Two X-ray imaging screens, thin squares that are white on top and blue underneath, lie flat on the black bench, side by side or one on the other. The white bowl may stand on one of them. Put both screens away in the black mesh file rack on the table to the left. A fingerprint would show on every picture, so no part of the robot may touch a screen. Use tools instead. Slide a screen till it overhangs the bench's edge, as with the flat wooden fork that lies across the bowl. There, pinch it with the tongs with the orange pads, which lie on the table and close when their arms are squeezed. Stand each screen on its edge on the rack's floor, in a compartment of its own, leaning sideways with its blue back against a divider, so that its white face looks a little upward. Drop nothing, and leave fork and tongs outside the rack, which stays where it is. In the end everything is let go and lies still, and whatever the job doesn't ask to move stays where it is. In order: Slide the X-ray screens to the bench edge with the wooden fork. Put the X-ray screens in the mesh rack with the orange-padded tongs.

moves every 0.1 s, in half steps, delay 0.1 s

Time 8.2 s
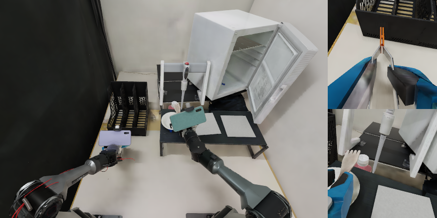C546 R528660388484532594594475524013 L435703372485570570598501520035

R537506515505474452490
R536506513504474451490
R536506513501476450490
R535502515501476450490
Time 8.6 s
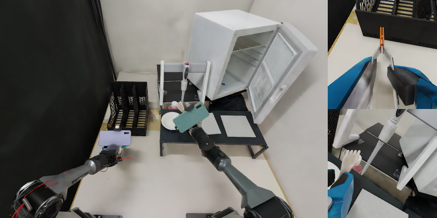C546 R535660391481533592582454534013 L435703372485570570598501520035

R533496516501476450490
R535496517500478452490
R535502517495478450490
R536510516491480451490
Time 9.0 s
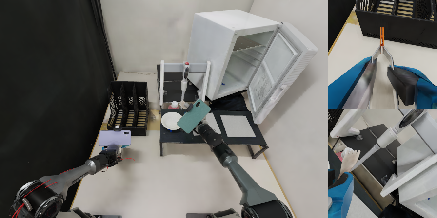C546 R542656395477536591559431542013 L435703372485570570598501520035

R537516515490480453490
R540516515490482453490
R540514518490480453490
R542514516491480451490
